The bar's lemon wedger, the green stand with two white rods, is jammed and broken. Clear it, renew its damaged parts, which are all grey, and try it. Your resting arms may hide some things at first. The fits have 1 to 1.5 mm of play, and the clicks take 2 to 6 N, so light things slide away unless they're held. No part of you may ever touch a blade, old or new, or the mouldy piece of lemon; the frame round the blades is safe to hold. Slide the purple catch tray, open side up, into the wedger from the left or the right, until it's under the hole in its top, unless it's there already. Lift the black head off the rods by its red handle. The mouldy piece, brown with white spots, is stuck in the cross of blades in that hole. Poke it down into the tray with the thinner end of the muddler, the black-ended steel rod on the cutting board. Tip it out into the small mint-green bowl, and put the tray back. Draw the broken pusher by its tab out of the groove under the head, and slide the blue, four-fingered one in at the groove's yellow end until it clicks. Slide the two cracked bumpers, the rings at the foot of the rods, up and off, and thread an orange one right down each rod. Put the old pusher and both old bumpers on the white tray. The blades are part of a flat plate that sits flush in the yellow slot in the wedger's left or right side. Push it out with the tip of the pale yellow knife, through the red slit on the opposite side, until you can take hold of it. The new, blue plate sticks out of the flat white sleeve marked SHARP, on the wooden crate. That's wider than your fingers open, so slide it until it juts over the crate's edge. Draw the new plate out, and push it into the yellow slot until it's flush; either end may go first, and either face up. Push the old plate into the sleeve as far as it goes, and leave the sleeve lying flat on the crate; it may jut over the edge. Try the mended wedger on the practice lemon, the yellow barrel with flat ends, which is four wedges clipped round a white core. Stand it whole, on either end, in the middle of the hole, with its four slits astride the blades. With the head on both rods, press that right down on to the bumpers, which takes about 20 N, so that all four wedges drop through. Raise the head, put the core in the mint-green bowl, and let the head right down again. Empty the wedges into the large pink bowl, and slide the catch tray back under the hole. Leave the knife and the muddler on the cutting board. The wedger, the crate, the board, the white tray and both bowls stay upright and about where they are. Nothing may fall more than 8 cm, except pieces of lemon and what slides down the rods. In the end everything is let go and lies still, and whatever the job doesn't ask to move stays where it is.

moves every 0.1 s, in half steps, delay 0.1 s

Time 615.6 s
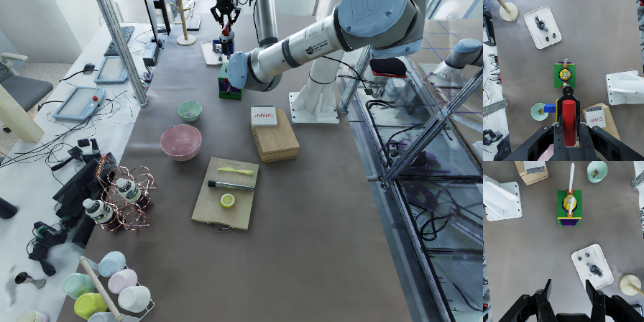C553 R501658645500600500401500515071 L480644548501600500599499486027

L521510656
L520528629
L513554588
L511574557
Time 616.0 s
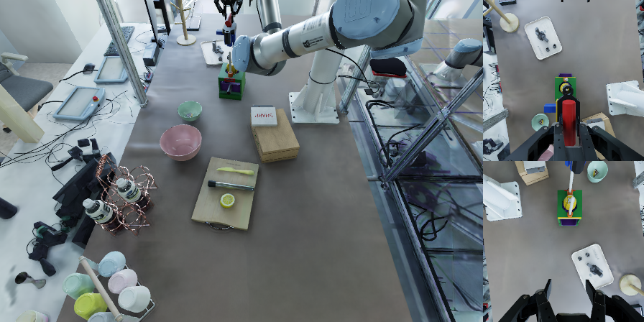C553 R501658645500600501401500515071 L483645568501600500599499486027

L507572533
L503566517
L500550506
L500532500
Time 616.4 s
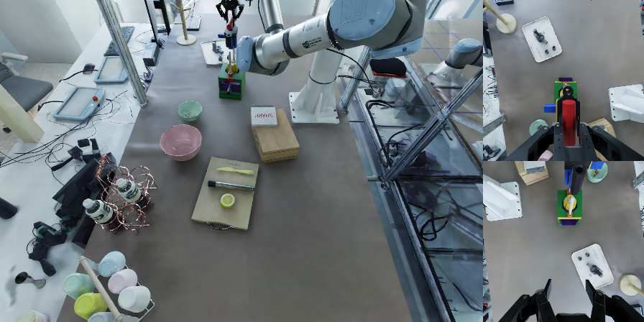C553 R501658645500600501401500515071 L484652573500600500599500485027

L500518500
L500510497
L500506497
L500504497
